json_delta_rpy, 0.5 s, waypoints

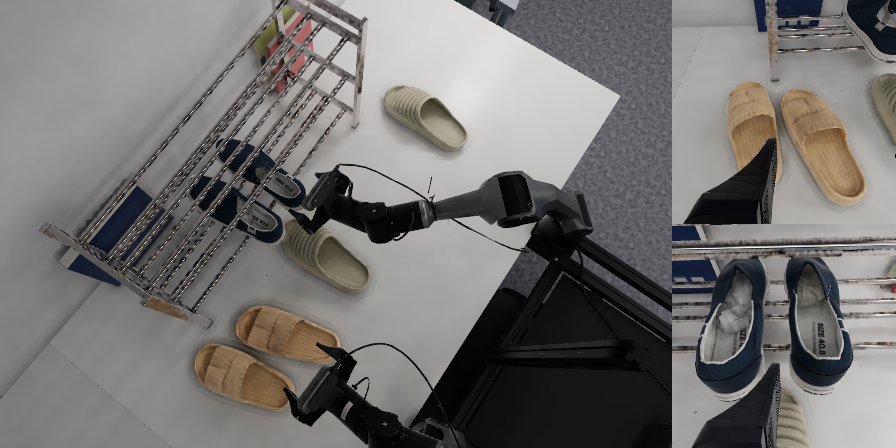R 522 21 154, 82 2 -57, 3 -100 0, 98. L 298 325 195, 80 -3 -59, -3 -100 0, 99. Camera 266 277 1193, 15 -22 -96, -82 -58 0

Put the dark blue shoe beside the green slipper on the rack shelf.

{"right": {"position": {"x": -35.2, "y": 0.5, "z": 21.6}, "rotation": {"roll": 0.7, "pitch": 0.1, "yaw": 0.5}, "grip": 1.00}, "left": {"position": {"x": 0.3, "y": -0.1, "z": 0.2}, "rotation": {"roll": 0.0, "pitch": 0.2, "yaw": -0.1}, "grip": 1.00}}
